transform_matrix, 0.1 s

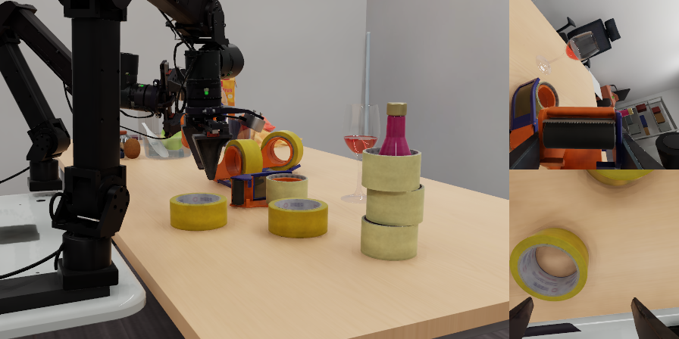R 224 -130 113, 2 1 -100, -16 -99 -1, 87. L 300 100 201, 84 -54 -10, -15 -41 90, 60. Camera -103 -1048 288, 41 89 -18, 91 -42 0
right matrix: 0.986 -0.165 0.019 0.224 -0.165 -0.986 0.010 -0.130 0.017 -0.013 -1.000 0.113; gripper: 0.087
left matrix: 0.523 -0.154 0.838 0.300 0.739 -0.408 -0.536 0.100 0.425 0.900 -0.099 0.201; gripper: 0.060

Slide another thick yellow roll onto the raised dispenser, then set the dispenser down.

right matrix: 0.986 -0.165 -0.018 0.217 -0.165 -0.986 -0.004 -0.129 -0.017 0.007 -1.000 0.111; gripper: 0.088
left matrix: 0.523 -0.154 0.838 0.300 0.739 -0.407 -0.536 0.100 0.424 0.900 -0.099 0.201; gripper: 0.019
